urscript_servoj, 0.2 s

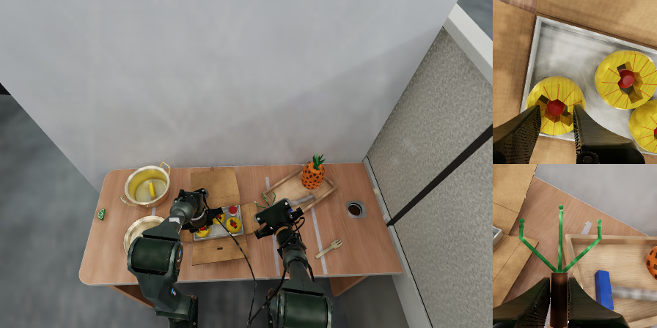R joints -10 71 -15 -51 -17 17, 287 -142 90, 77 14 -63, 38 -89 27, 14. L joints -10 94 -46 -2 45 -30, 264 107 42, 5 -3 -100, 37 -93 5, 29. Camera -122 -37 1001, 56 -2 -83, -3 -100 0
servoj([-0.1769, 1.2452, -0.2535, -0.8858, -0.3021, 0.2886]) # right
rq_move(220) # right
servoj([-0.1832, 1.6381, -0.8067, -0.0419, 0.7826, -0.5153]) # left
rq_move(181) # left

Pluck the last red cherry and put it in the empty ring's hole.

servoj([0.0577, 1.2659, -0.3360, -0.7076, -0.1376, 0.1700]) # right
rq_move(231) # right
servoj([-0.1795, 1.6198, -0.8208, -0.0409, 0.8151, -0.5114]) # left
rq_move(137) # left
